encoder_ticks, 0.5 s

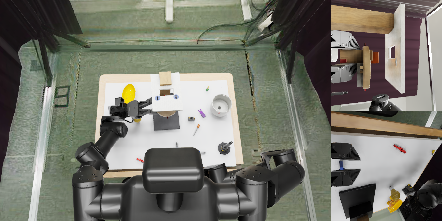R joints -33 -54 110 -134 -3 47 -31, 209 -35 53, 56 51 -65, 79 -9 61, 20. L joints -30 20 -51 -44 62 -41 -79, 430 10 230, 8 -95 31, -100 -8 1, 28. Camera 3 16 1334, 34 -1 -94, -2 -100 1
1677,1437,3301,526,2009,2580,1693,20,1708,2273,1464,1542,2759,1581,1147,28

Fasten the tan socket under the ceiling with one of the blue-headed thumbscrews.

1846,1481,3209,646,1937,2401,1465,20,1672,2245,1476,1570,2770,1603,1109,14
